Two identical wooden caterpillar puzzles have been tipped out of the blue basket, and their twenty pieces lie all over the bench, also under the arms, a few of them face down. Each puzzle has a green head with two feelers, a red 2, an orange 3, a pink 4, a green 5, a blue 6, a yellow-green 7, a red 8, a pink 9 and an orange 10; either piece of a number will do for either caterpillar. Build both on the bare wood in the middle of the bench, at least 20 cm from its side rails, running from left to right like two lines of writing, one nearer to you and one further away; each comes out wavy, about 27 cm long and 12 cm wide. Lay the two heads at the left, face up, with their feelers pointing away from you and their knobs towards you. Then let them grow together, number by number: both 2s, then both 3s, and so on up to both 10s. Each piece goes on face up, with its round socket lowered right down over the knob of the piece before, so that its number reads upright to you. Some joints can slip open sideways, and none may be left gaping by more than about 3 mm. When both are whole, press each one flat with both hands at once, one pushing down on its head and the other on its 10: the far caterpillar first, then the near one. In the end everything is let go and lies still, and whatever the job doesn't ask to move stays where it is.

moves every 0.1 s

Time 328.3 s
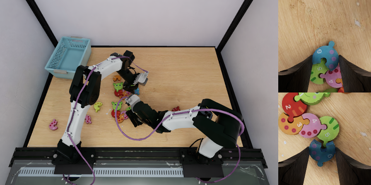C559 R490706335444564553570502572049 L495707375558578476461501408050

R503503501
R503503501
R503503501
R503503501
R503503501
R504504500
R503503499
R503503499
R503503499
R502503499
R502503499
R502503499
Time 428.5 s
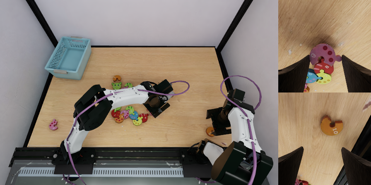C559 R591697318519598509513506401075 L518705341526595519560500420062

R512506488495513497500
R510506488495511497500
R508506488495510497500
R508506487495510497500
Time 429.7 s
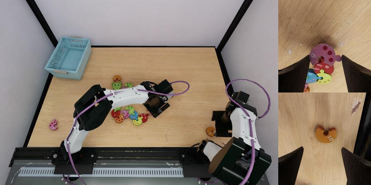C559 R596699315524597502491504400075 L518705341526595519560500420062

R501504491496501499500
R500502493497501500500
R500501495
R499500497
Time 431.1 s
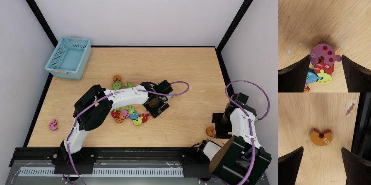C559 R597702313525597498490500401075 L517706340525595518560500420062

R504522506 L500502496
R504515506 L502500498
R505512507503501498500 L502499499
R504511506503501498500 L502499498
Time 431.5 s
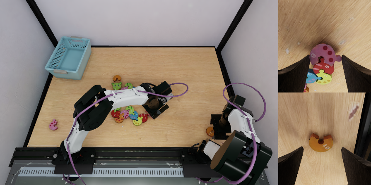C559 R597706313524597498490500401075 L516707340524595518560500420062

R503510504 L502499498
R502510503 L500500497
R502510503 L499501497
R502509503 L499501496
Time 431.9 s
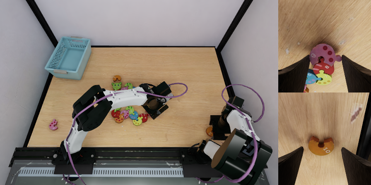C559 R597709313525597498490501401075 L516707340526595519559500420062

R501508502500500500500 L498501496
R502506502 L497502495
R502505502 L496501494
R502504502 L495501493
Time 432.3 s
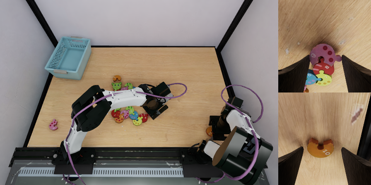C559 R597710313524597497490500401075 L516707339527594519559500420062

R501503502 L495501493
R501503502 L495500493
R501503501 L496500495
R501503501 L496500495
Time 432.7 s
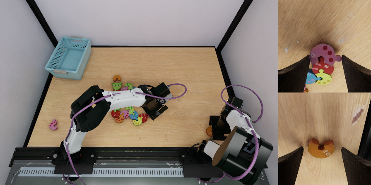C559 R597710313525597498490500401075 L515707339527594519559500419062

R500502501 L496500495
L496500495
L497500496
L497500497
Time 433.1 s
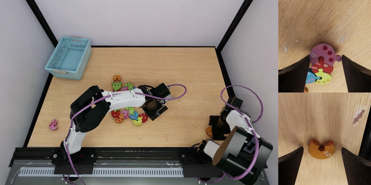C559 R597711314525597498490501401075 L515707338527594519559500419062

L497500498
L497500498
L498500499
L498500499
hold
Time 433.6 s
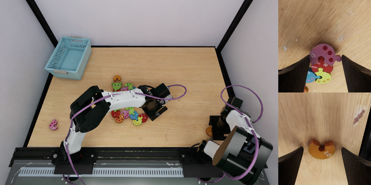C559 R597711314525597498490501401075 L515707338526595519558500419062

hold
hold
hold
hold
L499501499500500500509
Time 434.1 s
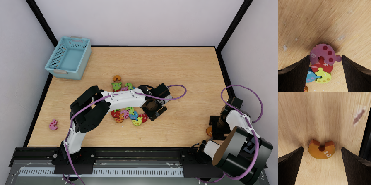C559 R597711314525597498490501401075 L514707338526595519558500419062

L498502498
L497503497
L498504498
L500504499
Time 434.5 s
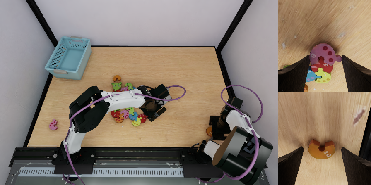C559 R597711314525597498490501401075 L513708337525595518558500419062

L502505500501501498500
L503505500
L503505501
L505504502
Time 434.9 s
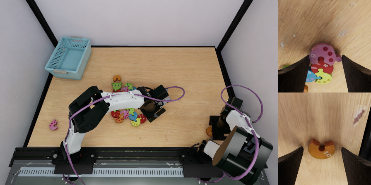C559 R597711314525597498490501401075 L512709336525595518558500419062

L506504502
L506503503
L507502503
L507502503
L507502503
L507502503
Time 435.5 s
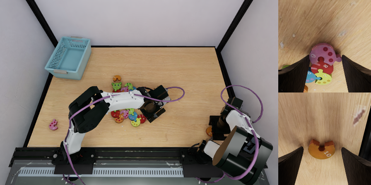C559 R597711314525597498490501401075 L512709336525595518558500418062

L506502503
L505501503
L504501502
L502502501
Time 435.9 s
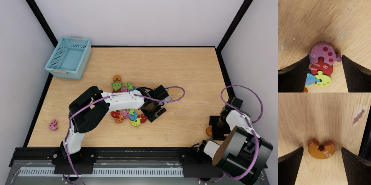C559 R597711314525597498490501401075 L513709337527594519558500418062

L501502501
L501502500
L500502500
L500502500
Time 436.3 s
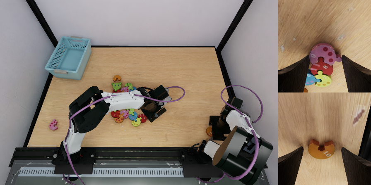C559 R597711314525597498490501401075 L514709337527594519558500418062

hold
hold
hold
L501499500500500500527
L501497500500500500527
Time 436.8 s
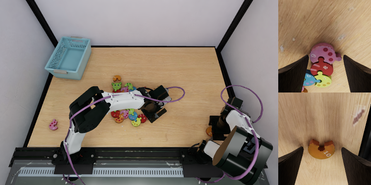C559 R597711314525597498490501401075 L514710337527595519558500418068

L501494501500500500520
L502491501
L505476503502500497500
L508461506503500494500
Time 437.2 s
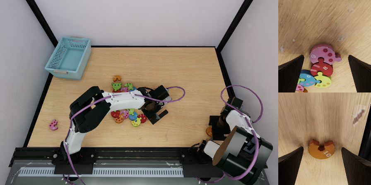C559 R597711314525597498490501401075 L514710337527594519558500418088

L511448508505500492500
L513437510507500489500
L505444509507496491500
L496457507507492494500
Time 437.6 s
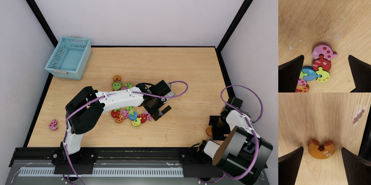C559 R597711314525597498490501401075 L518699339533591523557499418088

L483469506507486497500
L474477505508480498500
L460481501508475500500
L453481499509472501500
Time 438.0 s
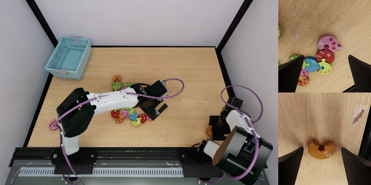C559 R597711314525597498490501401075 L510696338528591531568504426088

L465480501508476500500
L464481501509475500500
L459484499508474501500
L449488496508471503500
